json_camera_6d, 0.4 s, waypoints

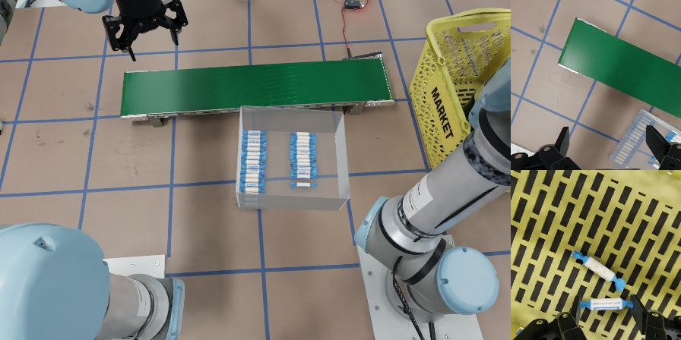R 567 -96 992, 0 39 92, 48 81 -35, 61. L -206 -245 708, -4 41 91, 88 -42 23, 89. Camera 897, -1 -39 -92
{"right": {"position": [0.567, -0.096, 0.992], "rotation": [0.878, -0.441, 0.188, 0.479, 0.806, -0.346], "gripper": 0.061}, "left": {"position": [-0.206, -0.245, 0.708], "rotation": [-0.480, -0.809, 0.340, 0.876, -0.425, 0.227], "gripper": 0.089}}

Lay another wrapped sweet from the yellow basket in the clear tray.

{"right": {"position": [0.567, -0.102, 0.980], "rotation": [0.878, -0.441, 0.187, 0.479, 0.807, -0.346], "gripper": 0.021}, "left": {"position": [-0.206, -0.245, 0.708], "rotation": [-0.480, -0.809, 0.340, 0.876, -0.425, 0.227], "gripper": 0.089}}
